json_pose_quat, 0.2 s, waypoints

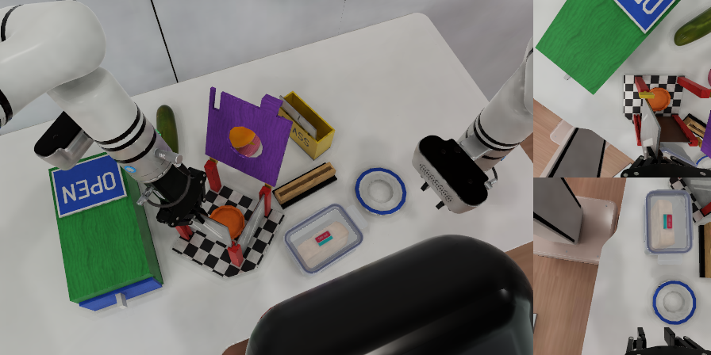R 238 -300 134, 0 0 -100, 98 18 0, 33. L 321 77 196, -25 -21 -95, 66 -75 -1, 4. Camera 99 56 767, 38 -15 -91, -36 -93 0
{"right": {"position": [0.238, -0.300, 0.134], "rotation": [0.002, -0.641, -0.767, 0.001], "gripper": 0.033}, "left": {"position": [0.321, 0.077, 0.196], "rotation": [0.055, 0.923, 0.347, -0.155], "gripper": 0.004}}

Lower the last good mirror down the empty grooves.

{"right": {"rotation": [-0.004, -0.640, -0.768, 0.004], "gripper": 0.034}, "left": {"position": [0.322, 0.077, 0.191], "rotation": [0.057, 0.923, 0.346, -0.159], "gripper": 0.000}}
